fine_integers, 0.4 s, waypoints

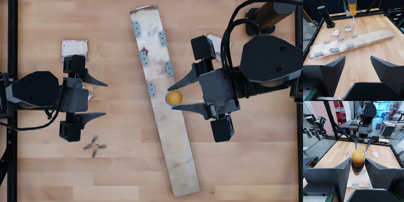R 18 -32 267, -20 87 -44, 97 23 0, 31. L 18 137 154, -3 -76 -65, -100 8 -6, 63. Camera 2 14 750, 2 0 -100, -1 -100 0
1751,-3244,26727,-13291,-16664,-8230,3127,1841,13731,15364,16219,-18052,8014,6316

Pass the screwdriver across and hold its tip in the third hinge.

1752,-3244,26726,-13291,-16666,-8226,1821,912,500,23511,16707,-13307,11279,6436
